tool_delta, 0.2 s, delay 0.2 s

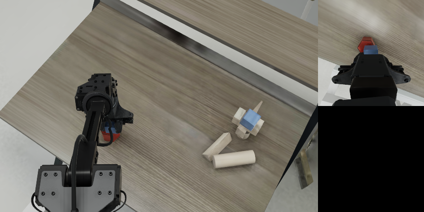R -102 789 360, 0 100 -3, 99 -1 -12, 27. Camera 867, 0 89 46, 100 0 0

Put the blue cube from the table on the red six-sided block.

R501494499499502498473
